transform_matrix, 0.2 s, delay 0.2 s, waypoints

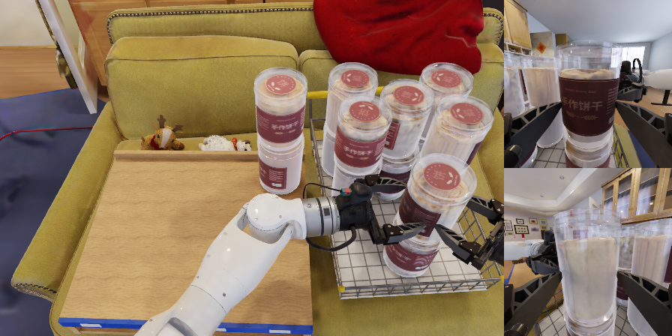R 468 -355 275, 68 73 0, 73 -68 0, 87. L 490 -284 275, 11 -99 -1, -99 -11 0, 87. Camera 4 -1 966, 65 4 -76, 1 -100 -4
right matrix: 0.002 0.730 0.683 0.468 -0.001 -0.683 0.730 -0.355 1.000 -0.002 -0.001 0.275; gripper: 0.087
left matrix: -0.001 -0.994 0.111 0.490 -0.005 -0.111 -0.994 -0.284 1.000 -0.002 -0.005 0.275; gripper: 0.087

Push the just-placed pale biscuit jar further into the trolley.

right matrix: 0.069 0.633 0.771 0.448 0.057 -0.775 0.630 -0.376 0.996 0.001 -0.090 0.245
left matrix: -0.001 -0.993 0.116 0.500 -0.004 -0.116 -0.993 -0.234 1.000 -0.001 -0.003 0.265
